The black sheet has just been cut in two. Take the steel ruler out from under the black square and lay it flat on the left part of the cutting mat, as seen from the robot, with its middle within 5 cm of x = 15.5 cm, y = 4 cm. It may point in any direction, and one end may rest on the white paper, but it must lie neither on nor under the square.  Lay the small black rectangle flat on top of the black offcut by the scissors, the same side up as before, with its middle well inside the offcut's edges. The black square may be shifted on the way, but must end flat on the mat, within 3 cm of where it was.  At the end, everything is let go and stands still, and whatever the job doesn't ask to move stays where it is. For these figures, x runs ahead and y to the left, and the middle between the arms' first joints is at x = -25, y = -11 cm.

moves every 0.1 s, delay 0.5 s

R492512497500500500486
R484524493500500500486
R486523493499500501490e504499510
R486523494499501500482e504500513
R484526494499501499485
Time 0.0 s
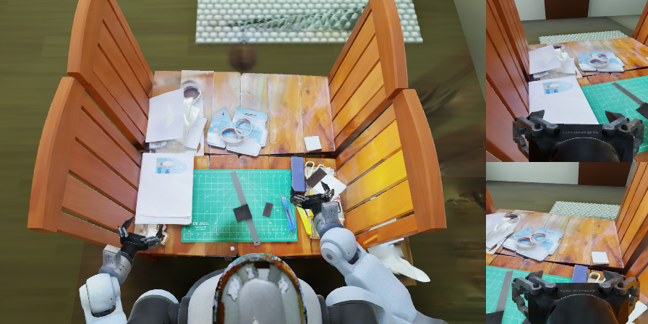C568 R557788347485558580598501518104e628751219 L425791315522559578597499474104e438751170

R480529491498501501489
R483528492497506500483
R482530492495511500485e467534506
R481526492495510501490e472528509
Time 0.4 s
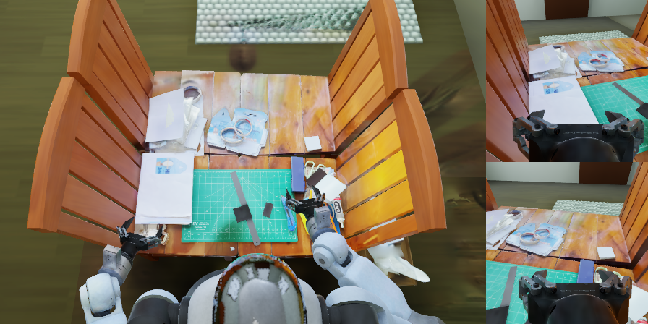C568 R552795345485558580598501518088e627753219 L425791315522559578597499474104e438751170

R482526494495509501483
R482529493495511501485
R483526493495509500490
R484528493495509500500e468520507
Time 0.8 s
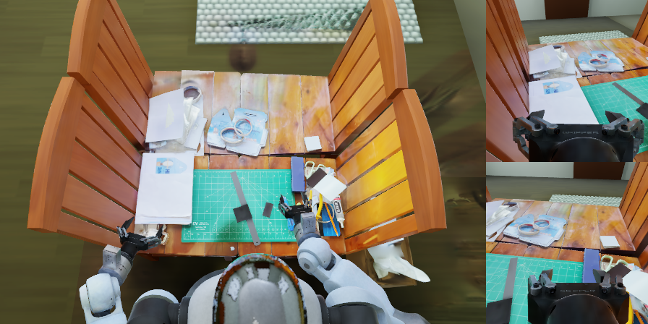C568 R545808341493561579600501508064e618763221 L425791315522559578597499474104e438751170

R486528495495511500500e467518508
R490518496496506500500e483510510 Le500500500
R496506500e503501513 Le500500500
R501500502e511497514 Le500500500
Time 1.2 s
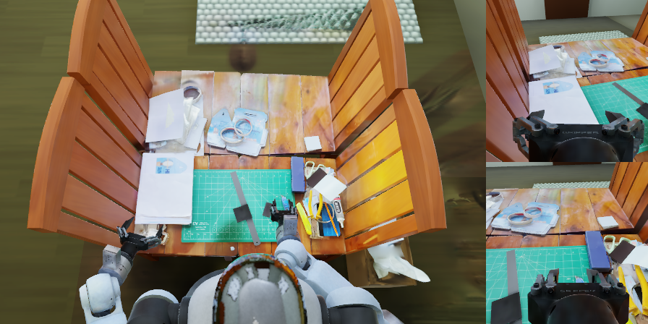C568 R539817339502566575600502495048e605773223 L425791315522559578597499474104e438751170

R495509499499503500500
R496508499499503500500e495504508 Le500500500
R496506498
Re502500506 Le500500500
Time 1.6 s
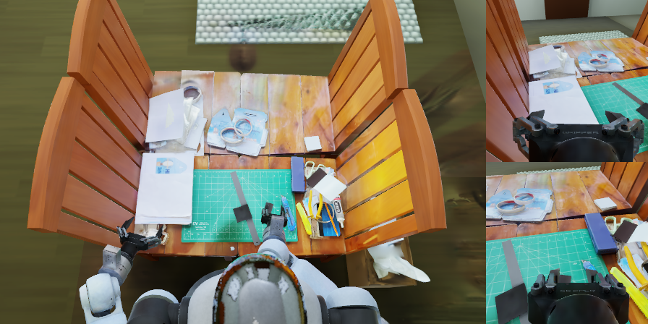C568 R534825337510570571599501484047e596779226 L425791315522559578597499474104e438751170

Re505499510 Le500500500
R498507500499503500500
R496512500498505500500
R494514499497505500500
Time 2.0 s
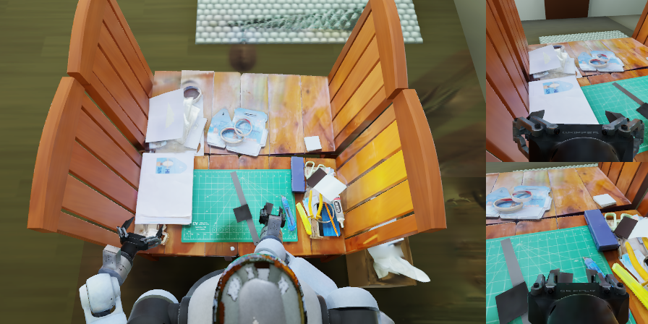C568 R533827337512571570598501482047e596780230 L425791315522559578597499474104e438751170

R496512499498504500500
R498507500e489504497 Le500500500
R499505500499502499500e491503497
R499504499e498501505 Le500500500
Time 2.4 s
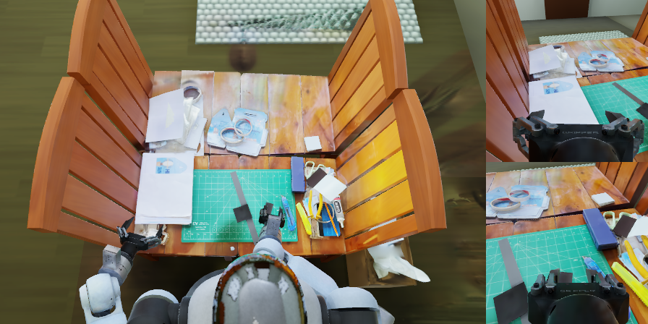C568 R532830336514572568598501478047e595780232 L425791315522559578597499474104e438751170

R498505499499501500500
R500503501e501500504 Le500500500
R499505500499502500500e497501502
R499503500e501500508 Le500500500
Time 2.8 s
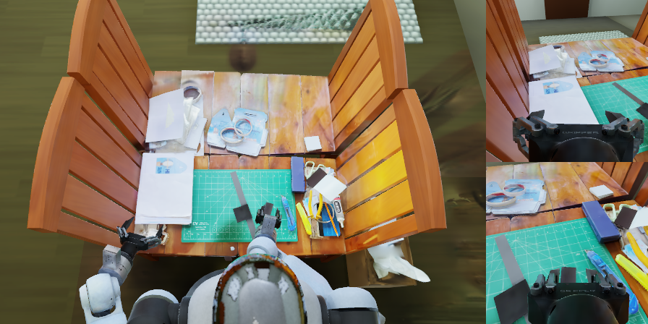C568 R531833336518573566597500474047e591782232 L425791315522559578597499474104e438751170

R497504499
R499503501e500500504 Le500500500
R499505500499502500500e493502498
R498503500e497501504 Le500500500
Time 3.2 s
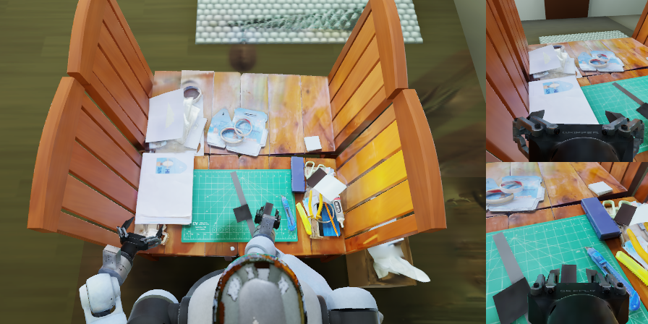C568 R530834336519573565596500473047e590782233 L425791315522559578597499474104e438751170

R500502499
hold
Re497501496
Re497501496
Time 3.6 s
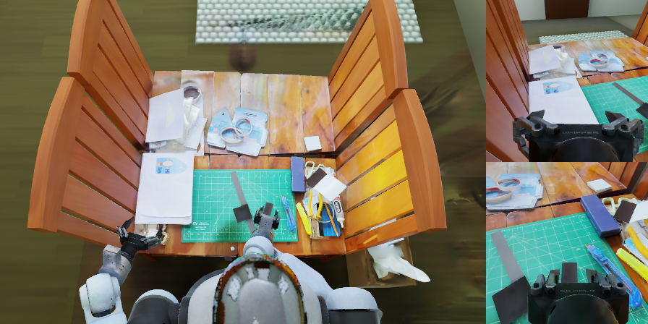C568 R530836336520574564596500471047e589783235 L425791315522559578597499474104e438751170

hold
hold
hold
R500506507
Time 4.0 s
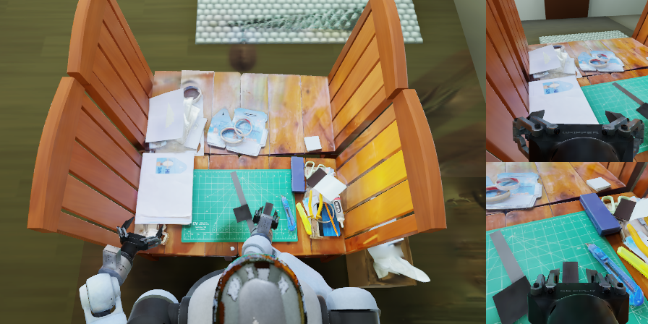C568 R530836336520574564595500470047e589783236 L425791315522559578597499474104e438751170

R501511514
R502508511e498501506 Le500500500
R501504504e498501499
R499505501
R500504500500500500480e503499503 Le500500500
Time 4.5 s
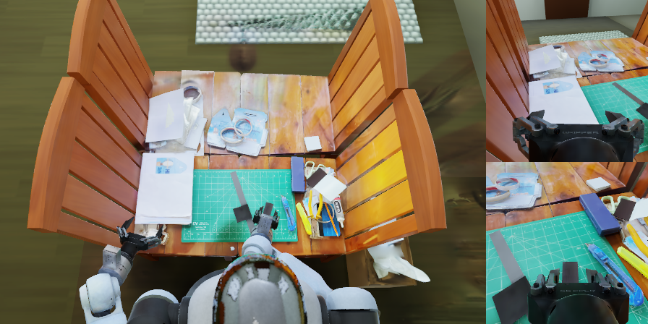C568 R529837336520574564595500470047e588783236 L425791315522559578597499474104e438751170

R501502500500500500480
R500503499500499500486
R500502498
R500501498e496501494
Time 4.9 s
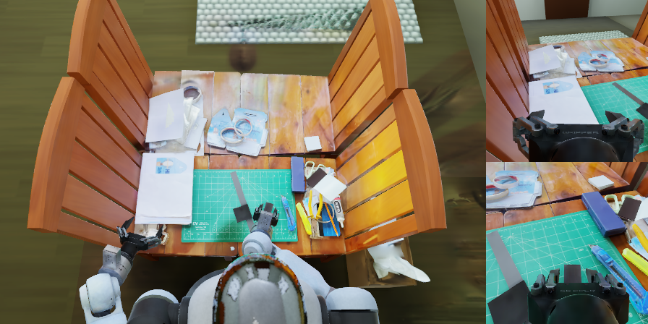C568 R530840339520574564595500470047e588783237 L425791315522559578597499474104e438751170

R500495498e493502492
R500489498499501500507
R503480500
R506476502
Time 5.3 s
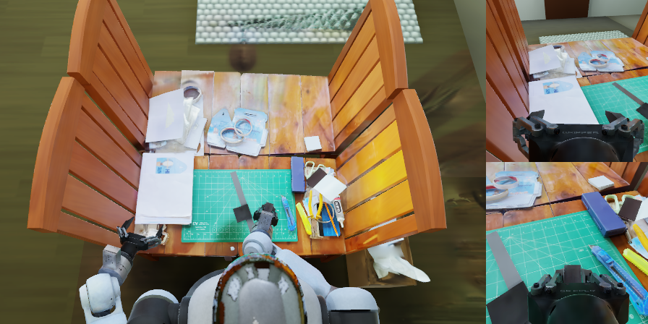C568 R530840340520574565595500470031e588783238 L425791315522559578597499474104e438751170

R505484502e498500491
R502493501e496501491
hold
R501498501
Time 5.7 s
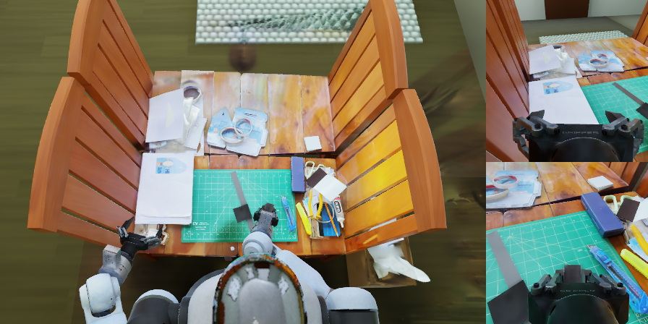C568 R530837339520575563595499470031e587784235 L425791315522559578597499474104e438751170

hold
hold
hold
hold
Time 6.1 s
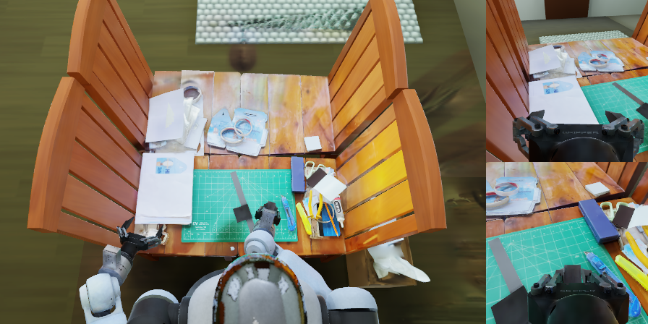C568 R531833339520575563595500470031e586784234 L425791315522559578597499474104e438751170

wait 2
R512496508500503500500 L511506504500500500491
R524493516500506500500 L523511509500500500491
R525491518501506500500 L526509509500501499493e489494499
R525493518501506500500e494502500 L527509509500501499489e482491498
R528494519500507500500e492502500 L529513508500501500491
R530496520500508500500 L533513510500501499494
R520497514500505500500 L523508508e486499504
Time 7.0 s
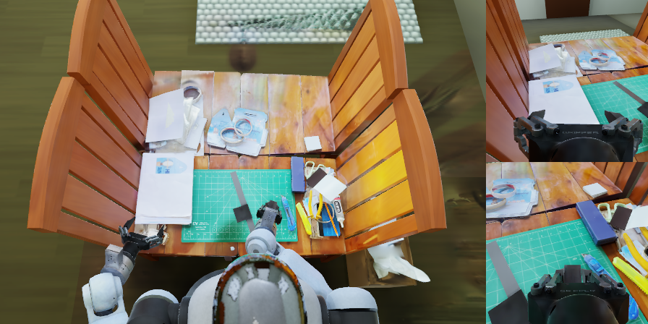C568 R536832342523575563594500466031e586784234 L429794316521560578597499475097e437751170

R520499514500505500500 L523507508500500499490e481498504
R526500517500507500500 L527513508499500500490
R533499522500508499500 L533513510500500499493
R522500515500505500500 L522508508e491506508
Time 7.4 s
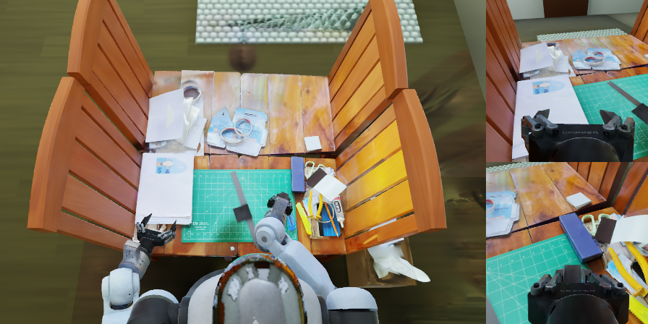C568 R547829349528574561591500458031e585784235 L439799320521560578597499475087e434751171

R521500514500505500500 L522510507497498499491e490509512
R526501517500507500500 L525513508495497501491
R532499522500508500500 L533511512496496500493
R521500515500505500500 L524506509498497499500
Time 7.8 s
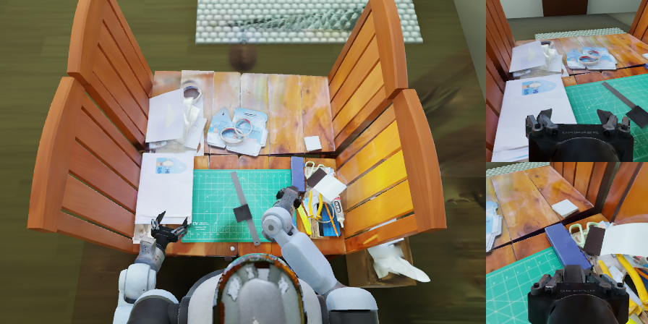C568 R557829356533574558587500450031e585784239 L449802324520559578597499476078e431754174

R521500514500505500500 L524507509498497499490e486513520
R525502517500507500500 L524513510496495500491e452511537
R531501522500508500500 L534514511495497500494
R519502514500505500500 L524509507
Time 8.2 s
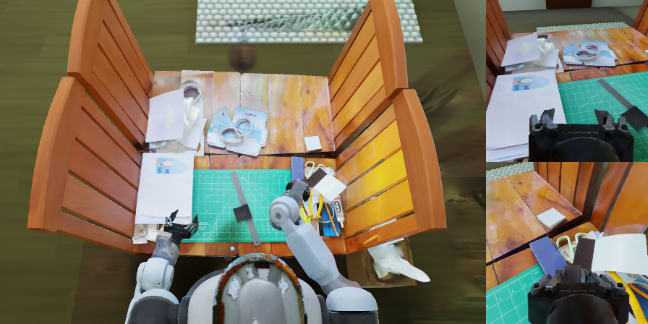C568 R567829362538574555582500443031e585784243 L457808327515564575598499481069e429759180

R511508508 L525509508498499500490
R508516506 L527514510496495501490e496521543
R511518506499502500500 L534514512495496500493e501525549
R507511504 L534514513496496501489
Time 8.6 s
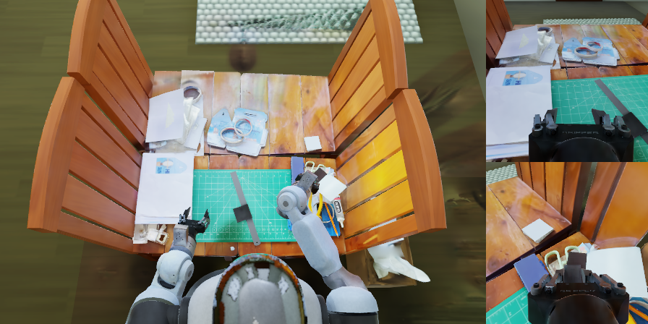C568 R576829367542574552578500437031e585784248 L465811330511567573599497488061e425765189

R502505502 L533515513496495500490
R499504501 L534516511495496499494e527520535
R499503501501500500514 L531517511495495501500e527517533
R499502501501500500513 L531518511495495501500
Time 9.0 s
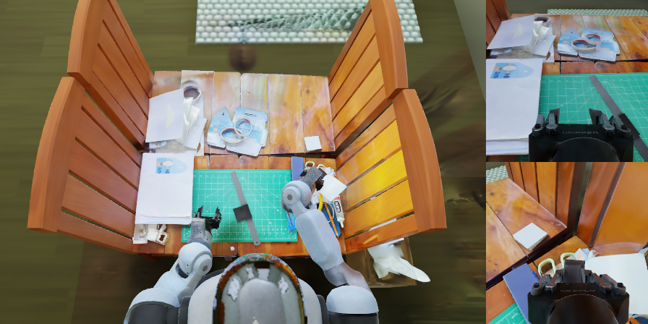C568 R582834371544574550575500434031e586783250 L477817334505572569600498495052e422774207

R498501500500500500510e500500501 L521512506497498500500e516508520
R499501499 L517512505497497500500
Re500500501 L509508505498498501500e503503519
Re500500501 L508504501e491500518
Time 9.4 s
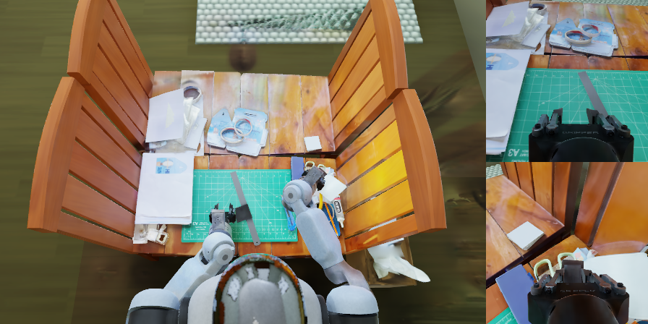C568 R583836372544574550575500434033e586783251 L489823338499576564600499503043e431782220

R499495499 L508511504499497501500
R500495499e500500501 L511510503498497501500e503502518
R499491500 L518516502496497501500e508503523
R499489499 L518519506497496501500
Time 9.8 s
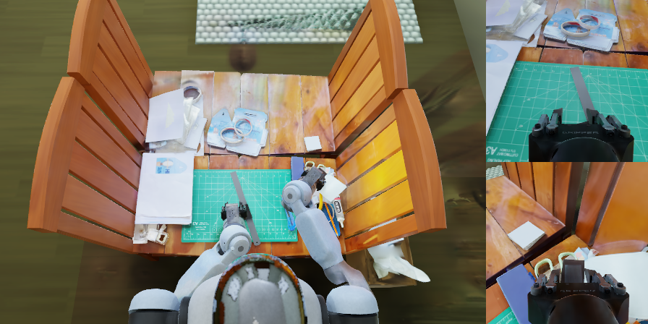C568 R582836372544574550575500434043e586783251 L496827340497579561600498507043e438786228

R496482497500497500500 L515515502498498500500
R494479495500494500500 L504506500e493499516
R495480495501494500500 Le485497519
R497487497500497500500 L498499503
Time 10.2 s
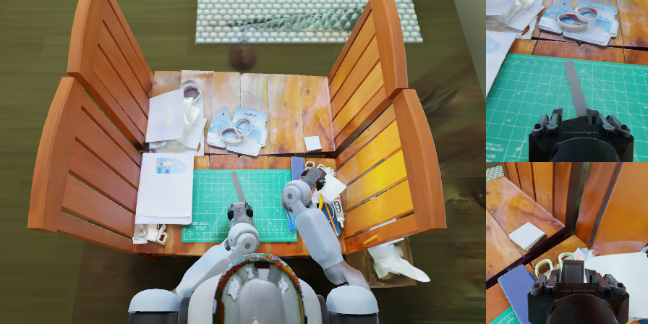C568 R582834371545574550575500434043e586783251 L500832341493581558599500512043e440786236

R497490497500498500500
R497490497500497501500
R497490496500497501500e511496498 Le490497514
R499492497500498500500e511496499 Le489497516
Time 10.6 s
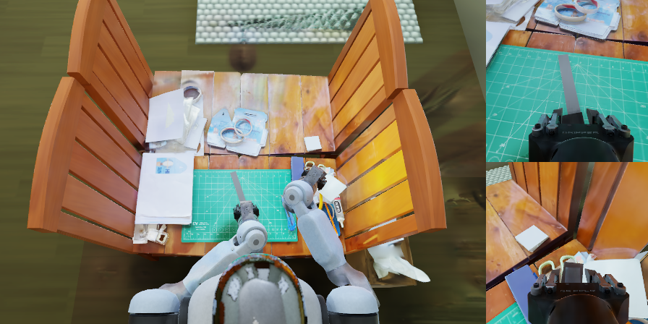C568 R580827370542574553579500438043e588783250 L504836341492582556599499514043e441787241

R497493499501497499500 L498499502
R497493499
R497494498500498500500
R497494497 Le493497511
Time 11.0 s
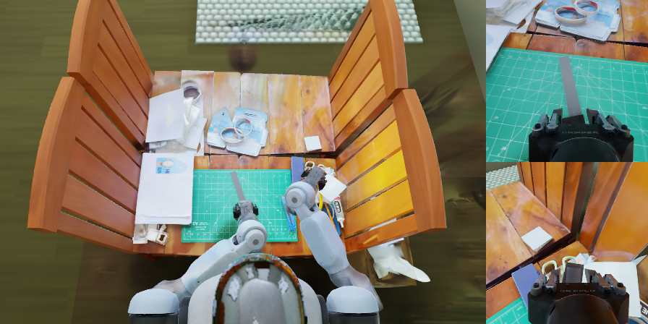C568 R580824368539575554581500441043e590782248 L505836341493583556599499514043e439786244

R499495498500498500500 Le492497512
R499498499e506497500 L499499502
hold
hold
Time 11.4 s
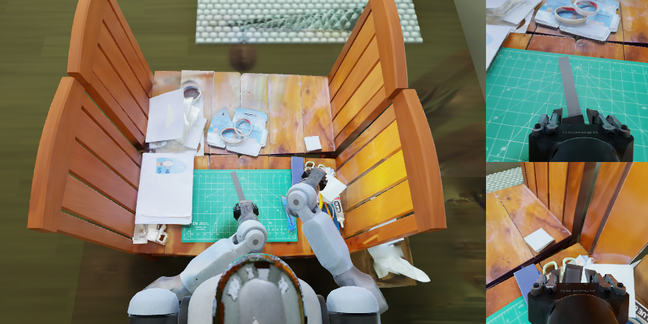C568 R579821368538574555582500443043e593781248 L504836341492582557599500514043e438786246

hold
hold
hold
hold
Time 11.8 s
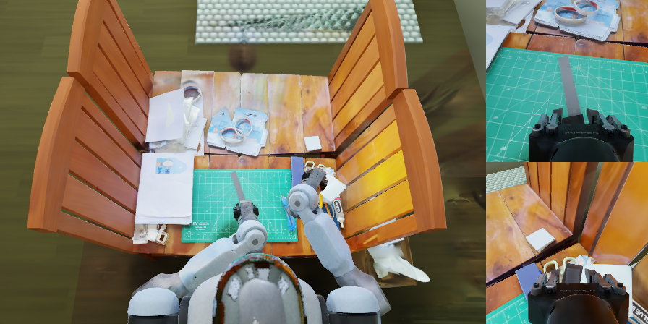C568 R578820367537574556584499445043e594781248 L504836341492582557599500514043e436785248

hold
hold
L498507508
L497514516
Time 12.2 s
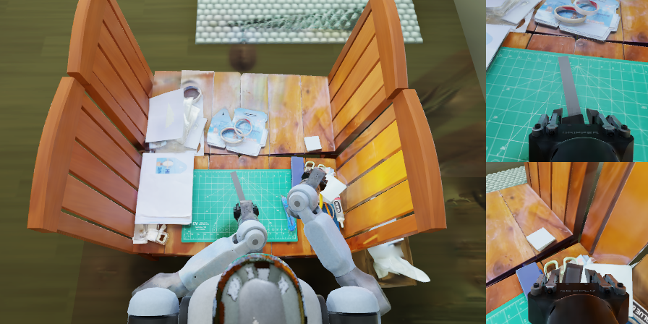C568 R578820367537574556584500445043e594781248 L504836341492582557599500514043e436785249

L496512512
L498508504
L500504500500499500480
L500503500499499500480
L500503499499500500486e497499505
L499502499e496498506
L499497499
